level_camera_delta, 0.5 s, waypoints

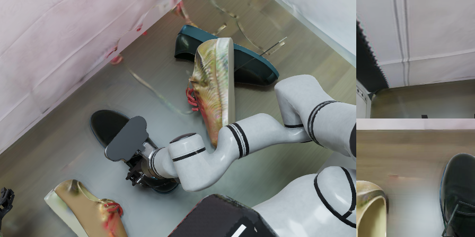R -98 963 173, -36 92 12, 61 14 78, 11. L -373 841 77, -36 81 47, 79 -1 62, 66. Camera 1024, 0 96 29, 100 0 0

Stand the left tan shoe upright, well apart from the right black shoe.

R517457494500500500515
